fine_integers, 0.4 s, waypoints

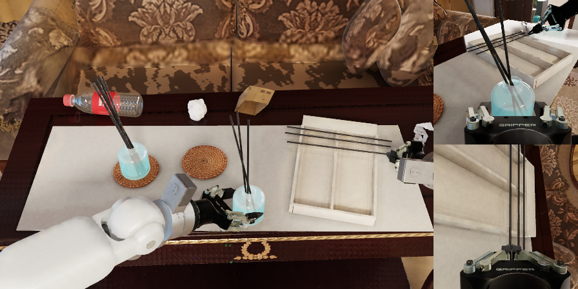R 779 -378 39, 78 15 -61, 63 -11 77, 2. L 643 -51 36, 51 -70 -49, -81 -59 0, 68. Camera 8 -3 886, 69 2 -72, 1 -100 -2
77900,-37836,3870,17716,17045,10063,236,64320,-5149,3569,21171,-10844,12362,6786

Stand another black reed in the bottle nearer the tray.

76602,-37147,12166,14379,18347,9806,0,64223,-5073,3276,21223,-10867,12294,5790
